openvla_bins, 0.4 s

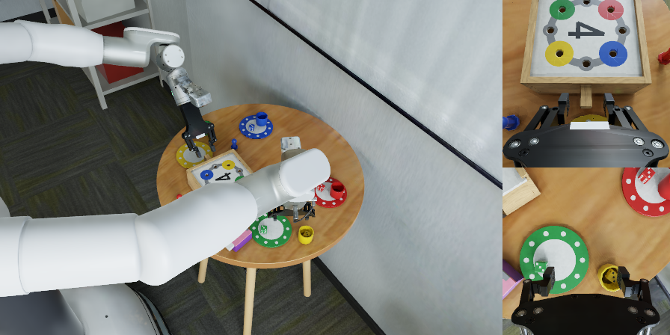R 96 115 1000, 5 38 92, 100 -3 -4, 69. L -129 -52 1152, 32 91 26, -84 40 -37, 37. Camera 911, 2 -66 -75

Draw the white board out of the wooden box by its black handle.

94 107 133 116 98 96 255 133 147 139 128 128 128 141
